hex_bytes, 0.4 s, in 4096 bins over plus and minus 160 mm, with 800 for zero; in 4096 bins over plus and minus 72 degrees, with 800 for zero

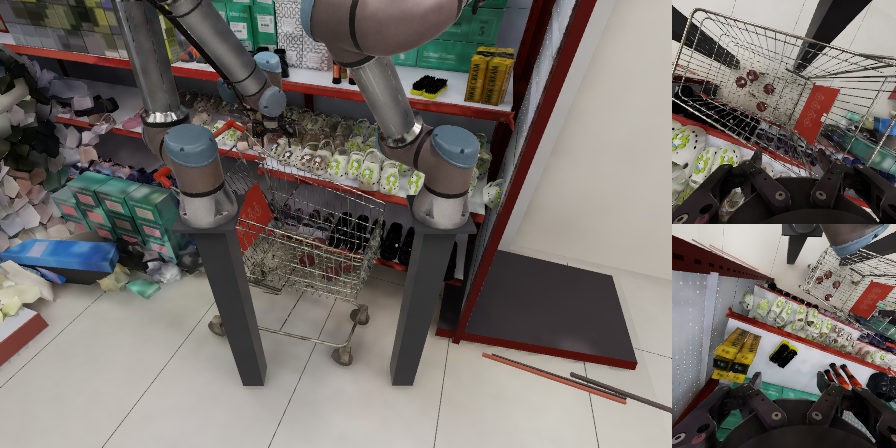R 343 200 1176, -1 87 49, -100 0 -3, 87. L -207 616 1164, -3 98 19, -100 -2 -4, 87. Camera 492, 0 64 77, 100 -1 0

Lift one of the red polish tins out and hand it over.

80080080080080080001398962FC3B80A80A81A000
